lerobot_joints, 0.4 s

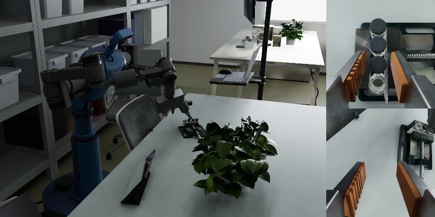R joints 44 86 -36 -48 -89 81, 450 -103 174, -20 57 -80, 75 61 25, 28. L joints -33 105 -58 -57 96 -101, 489 124 79, 46 27 -85, 51 -86 0, 24. Camera 988 -1676 805, -32 88 -34, 94 34 0
{"right_j1.pos": 44.4, "right_j2.pos": 85.6, "right_j3.pos": -36.1, "right_j4.pos": -48.4, "right_j5.pos": -89.2, "right_j6.pos": 81.4, "right_grip.pos": 42, "left_j1.pos": -33.1, "left_j2.pos": 104.5, "left_j3.pos": -58.1, "left_j4.pos": -57.3, "left_j5.pos": 96.3, "left_j6.pos": -101.4, "left_grip.pos": 35}

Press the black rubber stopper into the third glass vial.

{"right_j1.pos": 44.2, "right_j2.pos": 85.6, "right_j3.pos": -36.5, "right_j4.pos": -48.4, "right_j5.pos": -89.0, "right_j6.pos": 81.5, "right_grip.pos": 41, "left_j1.pos": -33.5, "left_j2.pos": 104.6, "left_j3.pos": -58.0, "left_j4.pos": -57.7, "left_j5.pos": 96.4, "left_j6.pos": -101.3, "left_grip.pos": 3}
